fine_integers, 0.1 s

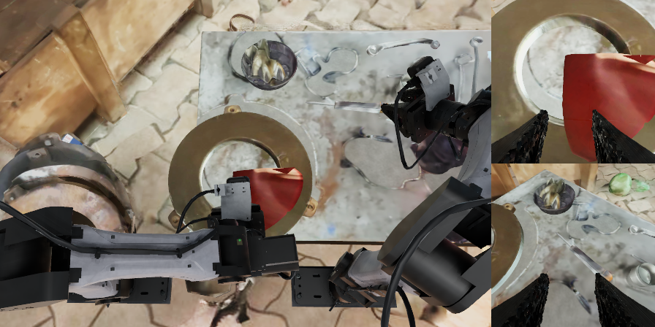R 334 -317 174, 61 50 -62, 63 -78 -1, 45. L 145 -13 74, 66 1 -75, 8 -100 5, 45. Camera -31 -40 803, 35 2 -94, 2 -100 -1
33357,-31683,17365,-24413,-8523,-11838,4533,14469,-1322,7389,29145,1436,11056,4459

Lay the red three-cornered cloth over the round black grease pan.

33359,-31660,17373,-24398,-8520,-11849,4602,12511,-653,8677,29254,2249,10981,4494
